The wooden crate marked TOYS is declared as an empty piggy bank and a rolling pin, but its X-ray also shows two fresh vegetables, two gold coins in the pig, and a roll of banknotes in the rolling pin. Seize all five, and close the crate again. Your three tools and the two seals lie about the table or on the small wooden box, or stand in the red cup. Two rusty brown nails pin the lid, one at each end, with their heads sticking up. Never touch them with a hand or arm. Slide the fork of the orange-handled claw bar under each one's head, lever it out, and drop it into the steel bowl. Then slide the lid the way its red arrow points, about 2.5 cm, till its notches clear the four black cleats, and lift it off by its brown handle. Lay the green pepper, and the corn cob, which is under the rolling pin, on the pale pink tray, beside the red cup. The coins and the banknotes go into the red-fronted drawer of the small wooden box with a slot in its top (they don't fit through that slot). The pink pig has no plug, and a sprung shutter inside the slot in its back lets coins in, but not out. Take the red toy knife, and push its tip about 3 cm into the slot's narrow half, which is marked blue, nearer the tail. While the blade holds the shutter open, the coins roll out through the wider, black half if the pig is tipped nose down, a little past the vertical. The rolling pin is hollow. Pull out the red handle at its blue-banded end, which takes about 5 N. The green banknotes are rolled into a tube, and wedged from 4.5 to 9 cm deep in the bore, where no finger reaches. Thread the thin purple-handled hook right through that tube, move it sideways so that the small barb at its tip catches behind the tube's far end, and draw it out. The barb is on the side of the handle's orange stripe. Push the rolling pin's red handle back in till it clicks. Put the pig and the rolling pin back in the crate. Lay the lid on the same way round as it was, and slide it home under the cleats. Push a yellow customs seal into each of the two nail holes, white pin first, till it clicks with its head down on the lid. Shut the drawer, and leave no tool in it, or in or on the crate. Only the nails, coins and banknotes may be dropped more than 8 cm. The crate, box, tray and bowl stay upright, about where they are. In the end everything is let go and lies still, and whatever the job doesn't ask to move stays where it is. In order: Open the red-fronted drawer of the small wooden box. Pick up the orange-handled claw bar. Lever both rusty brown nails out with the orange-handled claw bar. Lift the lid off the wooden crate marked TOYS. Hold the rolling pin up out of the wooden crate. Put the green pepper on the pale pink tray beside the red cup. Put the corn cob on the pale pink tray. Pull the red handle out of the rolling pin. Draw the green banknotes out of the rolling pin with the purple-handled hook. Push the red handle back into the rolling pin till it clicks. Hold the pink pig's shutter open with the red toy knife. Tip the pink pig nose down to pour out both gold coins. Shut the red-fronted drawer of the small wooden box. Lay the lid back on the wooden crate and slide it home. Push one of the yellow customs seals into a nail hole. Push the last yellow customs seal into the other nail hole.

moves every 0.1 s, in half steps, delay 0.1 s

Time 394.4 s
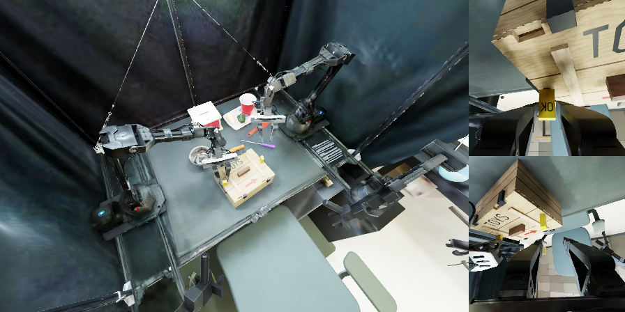C558 R539670369499580440600499498031 L492686327517575437403501475019

L494528501497500506490
L492534501497500508490
L490540501497500508490
L488544502497502510490
L488544502497502510490
L490540503499500508490
L490540503499500508490
L488542502499500510490
L490540503499500510490
L490540503499500508490
L490540503499502508490
L490540503499500508490
L488542502497500510490
L490540503499500510490
L490540503499500510490
L494522501499500504522
L500502498500500500522
L500504498498500500517
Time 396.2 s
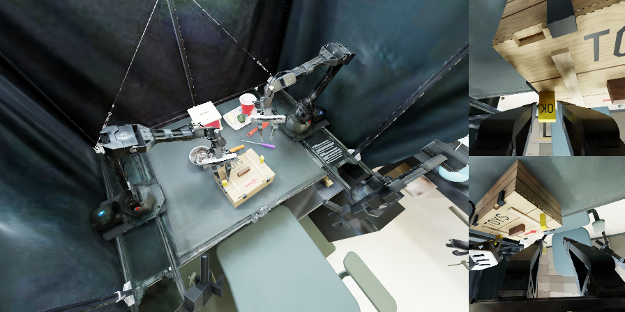C558 R539670369499580440600499498031 L492687327517576437403500475030

L499500496
L499502496
L501500494
L502474500
L503444508497500496500
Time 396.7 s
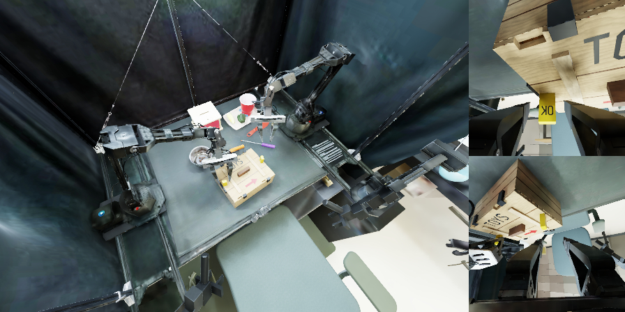C558 R539670369499580440600499498031 L492687327516576437403500475039

L497428510
L490428512
L466436505498498500500
L447440495
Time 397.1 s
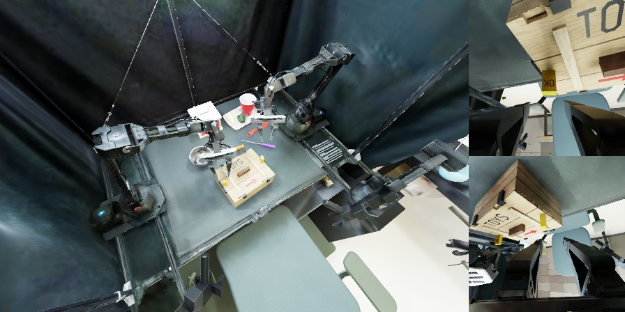C558 R539670369499580440600499498031 L490676328517576438403502476039

L430442490
L421446487495498505500
L448468491495498505500
L475490495494498503500
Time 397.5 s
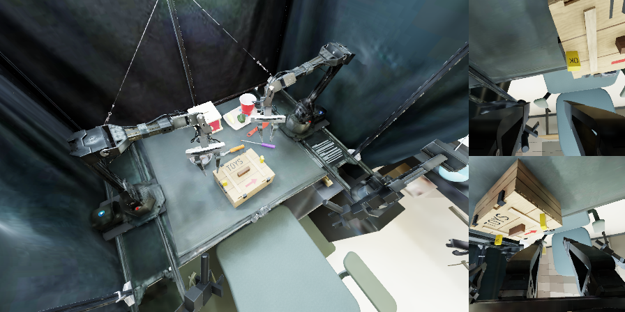C558 R539670369499580440600499498031 L479665327517577438403502476039

L494502499
L498504498
L500504498
L498506500
L498506500
L500504500
L500504500
L500504500
L500504500
L500504500
L500506500
L500506500
L500504500
L500504500
L500506500
L500506500
L500506500
L500506500
L500504500
L500504500
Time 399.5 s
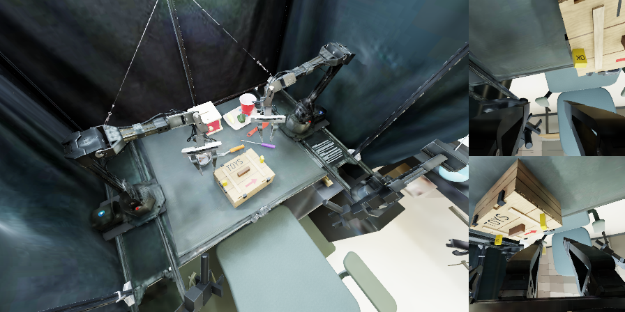C558 R539670369499580440600499498031 L477663327517576438403502475039

L500506498
L500506498
L500506500
L502504500
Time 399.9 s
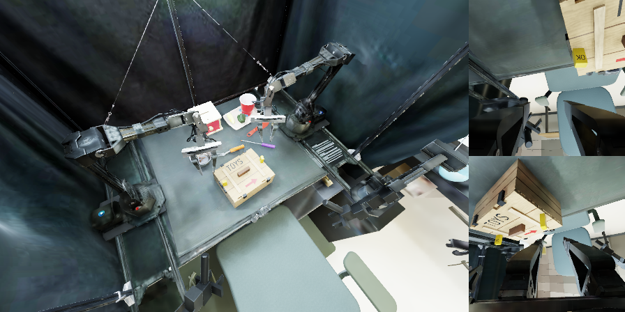C558 R539670369499580440600499498031 L477663327518576437403502475039

L502504500
L500506500
L502504500
L502506500
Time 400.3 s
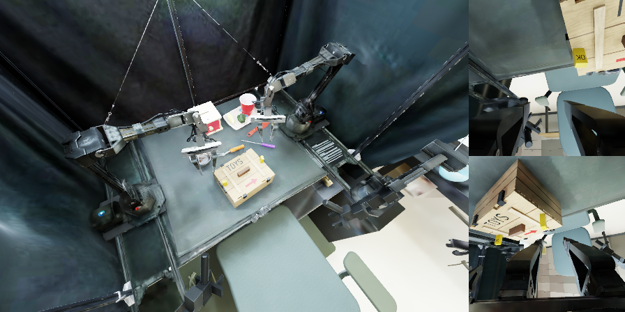C558 R539670369499580440600499498031 L477663327518576437403502475039

L502504500
L502504500
L500506500
L502504500
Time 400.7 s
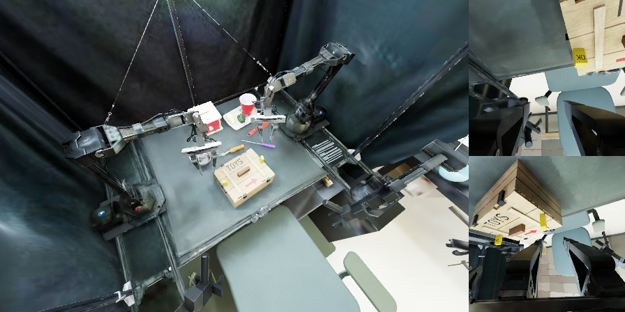C558 R539670369499580440600499498031 L477663327518576437403502475039

L502506500
L500506500
L502504500
done
